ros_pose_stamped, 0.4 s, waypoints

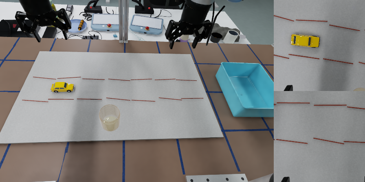R 502 -221 341, 3 0 -100, 7 -100 0, 87. L 519 249 347, 9 -3 -100, 15 -99 4, 88. Camera 4 2 711, 61 -9 -79, -5 -100 7
right_pose: {position: {x: 0.5025, y: -0.2213, z: 0.3408}, orientation: {x: -0.999, y: -0.036, z: -0.013, w: 0.001}}
right_gripper: {position: 0.0870}
left_pose: {position: {x: 0.5195, y: 0.2492, z: 0.3472}, orientation: {x: 0.996, y: 0.074, z: 0.046, w: 0.017}}
left_gripper: {position: 0.0876}

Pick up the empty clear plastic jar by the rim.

right_pose: {position: {x: 0.4826, y: -0.1531, z: 0.2814}, orientation: {x: -0.998, y: 0.009, z: 0.047, w: 0.038}}
right_gripper: {position: 0.0876}
